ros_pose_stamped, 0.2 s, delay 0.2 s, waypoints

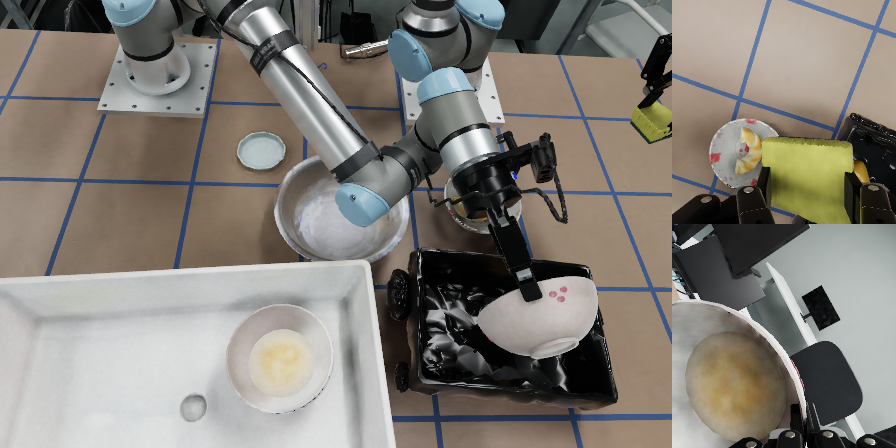R 673 295 300, 94 28 -18, 29 -42 86, 6. L 435 507 366, 0 0 -100, 94 35 0, 47. Camera 870 18 798, -50 6 -86, 1 100 6
right_pose: {position: {x: 0.6733, y: 0.2949, z: 0.3001}, orientation: {x: 0.599, y: 0.481, z: 0.593, w: 0.240}}
right_gripper: {position: 0.0059}
left_pose: {position: {x: 0.4352, y: 0.5065, z: 0.3663}, orientation: {x: 0.570, y: 0.821, z: -0.002, w: 0.000}}
left_gripper: {position: 0.0469}

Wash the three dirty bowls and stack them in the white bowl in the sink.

right_pose: {position: {x: 0.7094, y: 0.2429, z: 0.3205}, orientation: {x: 0.706, y: 0.443, z: 0.529, w: 0.164}}
right_gripper: {position: 0.0001}
left_pose: {position: {x: 0.4356, y: 0.5062, z: 0.3670}, orientation: {x: 0.573, y: 0.820, z: 0.000, w: -0.002}}
left_gripper: {position: 0.0071}
